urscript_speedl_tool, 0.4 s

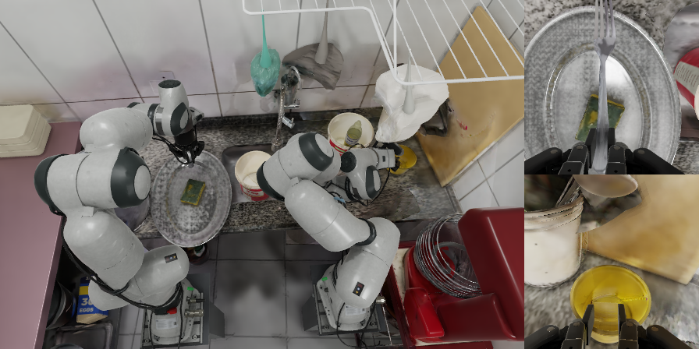R 522 1110 694, 72 56 41, 54 -8 -84, 29. L -295 1067 659, 0 98 -19, 99 2 11, 17. Camera 1358, -1 87 48, 100 1 0

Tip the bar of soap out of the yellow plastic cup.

speedl(in_tool([0.015, -0.011, 0.021, 0.01, -0.02, -0.02]), a=5) # right
rq_move(170) # right
speedl(in_tool([0.000, 0.000, 0.000, 0.00, 0.00, 0.00]), a=5) # left
rq_move(254) # left
